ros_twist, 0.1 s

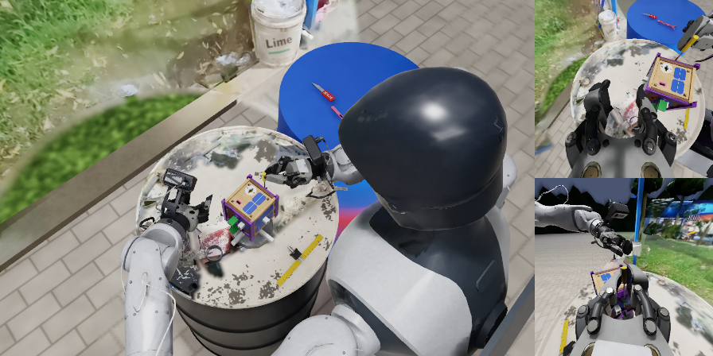R 398 -29 226, 44 86 26, 89 -45 0, 8. L 478 125 215, 38 -81 -44, -90 -43 -1, 42. Camera -13 398 1192, 36 -37 -86, -72 -70 0

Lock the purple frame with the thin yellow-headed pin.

right_twist: {linear: {x: 0.004, y: 0.003, z: -0.027}, angular: {x: 0.00, y: 0.00, z: 0.00}}
right_gripper: {position: 0.000}
left_twist: {linear: {x: 0.000, y: 0.000, z: 0.000}, angular: {x: 0.00, y: 0.00, z: 0.00}}
left_gripper: {position: 0.042}
